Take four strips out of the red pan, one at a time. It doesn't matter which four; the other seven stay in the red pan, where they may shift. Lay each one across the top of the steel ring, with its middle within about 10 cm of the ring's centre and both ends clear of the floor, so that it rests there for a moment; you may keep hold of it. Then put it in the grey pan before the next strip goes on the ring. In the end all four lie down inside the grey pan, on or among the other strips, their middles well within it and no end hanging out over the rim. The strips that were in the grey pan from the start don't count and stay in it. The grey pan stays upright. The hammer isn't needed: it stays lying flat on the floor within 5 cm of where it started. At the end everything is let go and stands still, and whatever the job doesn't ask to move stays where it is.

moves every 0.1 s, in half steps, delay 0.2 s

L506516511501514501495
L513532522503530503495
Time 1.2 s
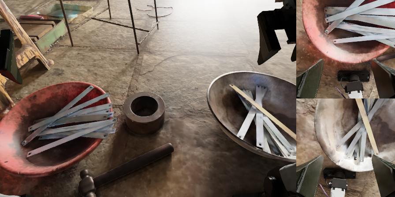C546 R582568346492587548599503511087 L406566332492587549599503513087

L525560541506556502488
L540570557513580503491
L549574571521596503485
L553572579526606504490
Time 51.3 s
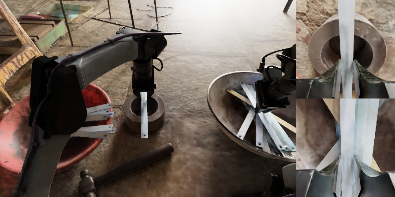C546 R598627350497589545600504499021 L491617366494593535600505503021

L500492497
L500492497
L501492499
hold
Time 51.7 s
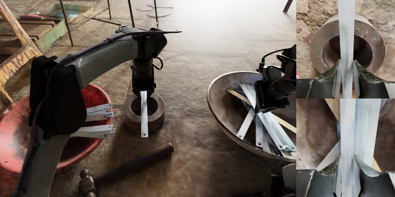C546 R598627350496589545600504500021 L491617366494593535600505503021

hold
L501504499
L500506497
L501504499
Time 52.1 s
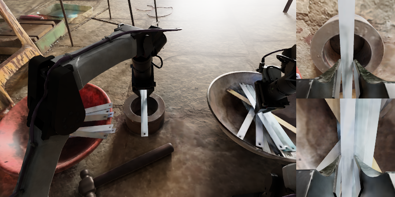C546 R598627350496589545600504500021 L491615366495593536600504503021

L500504497
L500506497
L499504499
L500504497
L500504497
R500500497499502499517 L500504497
R501502499499502499517 L500504497
R501504499499502499515 L499504499
R505506497
R502490494
R501476493
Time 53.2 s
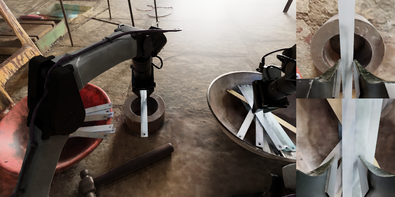C546 R597627351495589546600505500036 L491616365495593536600505503021

R495458488
R489440488
R477418490500502497507 L503518497501500499490
R467406492500504497507 L502534494504500498490
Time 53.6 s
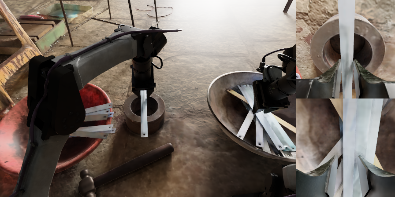C546 R597625349495589545600506501036 L491616365495593536600505503021

R451414489497504497506 L505538497
R440428484496506499500 L516526512511500494490
R427448483496506499500 L521512524515500492490
R421458483496508499500 L520516523512500492490
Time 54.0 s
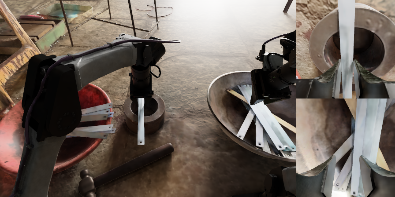C546 R590613350493588548600506504043 L488622361492595531600508503022

R416464492499510499500 L517514520511500494517
R418468499501512499500 L518512519510500495517
R417472503501512499500 L518512519508500497515
R418474508504514498500 L515510516505500497500
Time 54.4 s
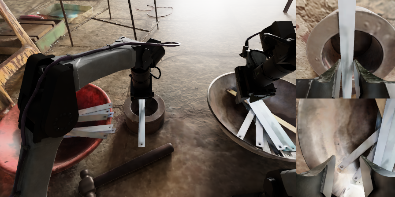C546 R574609347489588546599508508044 L489624362493594534600506503029

R418474510504514498500 L506488514
R419480513504514498500 L501464511
R416484516503514497500 L479422508
R416488516503514497500 L456386504
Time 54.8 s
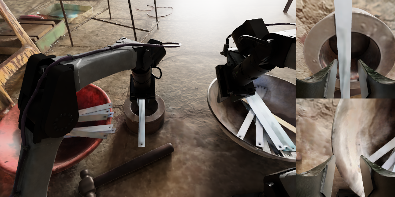C546 R558606347487587547599510510044 L490624362494593535600505502037

R415486518504514496500 L412388491503500500506
R415486518505514497500 L373400483501498499506
R413486519505514497500 L346434475499500501508
R413486519505514497500 L340466470493502505500
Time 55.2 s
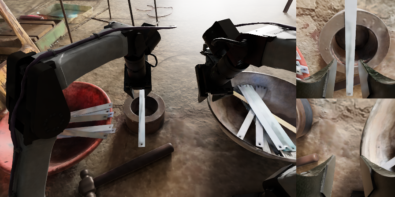C546 R542606347485587547599511512044 L484609362496592538600503503041

R413488519505514497500 L345486469492506503507
R412490518505512497500 L353492473492508503505
R413494516507512495500 L356488476494508500507
R413496516507512495500 L359480478497510500505
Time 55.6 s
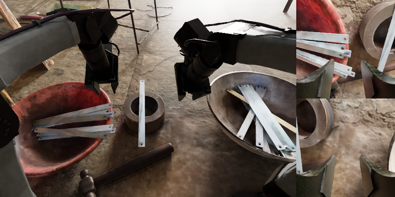C546 R525604348483586548598513512044 L457600357494593536600504507050

R416502516505512494500 L373482478497512500506
R419504516505512494500 L387486477497512500500
R427510516504512493500 L419496479494514500500
R434514514504510493500 L440502484493512499500
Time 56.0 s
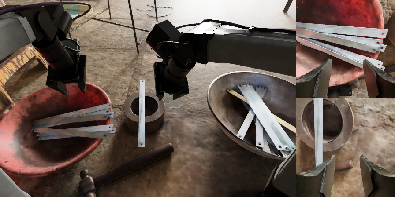C546 R509604348481585549598514512044 L433596353493593536600504509058

R447518512504510493500 L470506492493512499500
R458518511505510491500 L487508497496508499500
R467518510504510490500 L497506500497506497500
R471516512505510491500 L499506501
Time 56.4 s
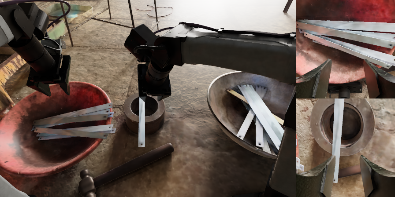C546 R497606349481585549598515512044 L423595351494594535600504506058

R484512512505510491500 L499506501
R496510510504508490500 L496506502
R501506511505508491500 L496506502
R501504511505506491500 L496506502
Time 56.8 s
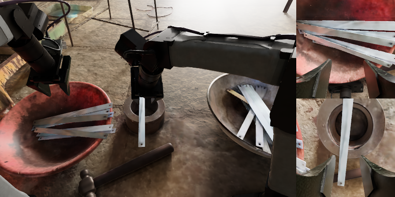C546 R492608349482585550598515511044 L424595350495594535600504504058

R502506513505506491500 L499506501
R501506511505506491500 L500506503
R502506507504506493500 L499504501
R503506503502504494500 L499504501
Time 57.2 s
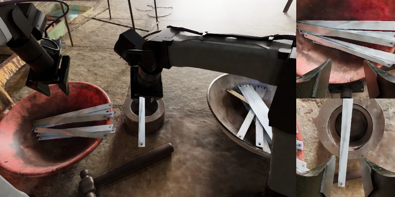C546 R492608350483585550599514510044 L423595350496594535600503503058

R504502501 L499504501
L500504503
L500504503
L500504503
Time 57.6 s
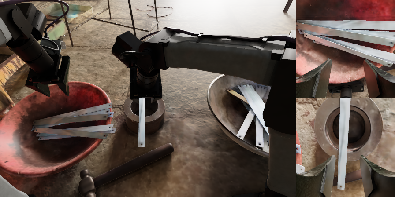C546 R493609350487584552599511508044 L423595350496594534600503503058

L500504503
hold
hold
hold
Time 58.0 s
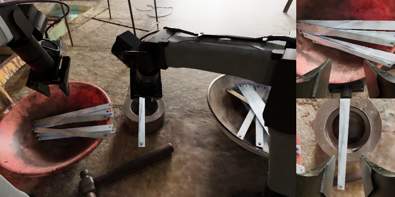C546 R493609350487584552599511508044 L423595350496594534600503503058

hold
R492520509497502497500
R487542518494504495500
R482562527491506492500
R483572531490506491500
R489558528493506493500
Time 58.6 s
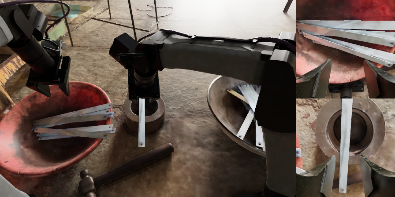C546 R491612352489585551599509507044 L423595350496594533600503503058

R497542524494506495500
R504530522496506499500
R504524525496506499500
R507518519497506500500
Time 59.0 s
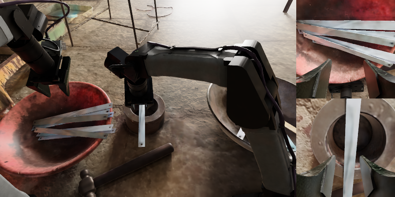C546 R488623355494588548600504506044 L423595350496594533600503503058

R505512512
R507506507
R506502505
R506502505
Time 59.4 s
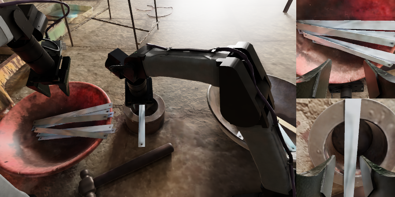C546 R488625357495588547600503504044 L423595350496594533600503503058

R506502505
R506502505
R503502503
hold
R500502497
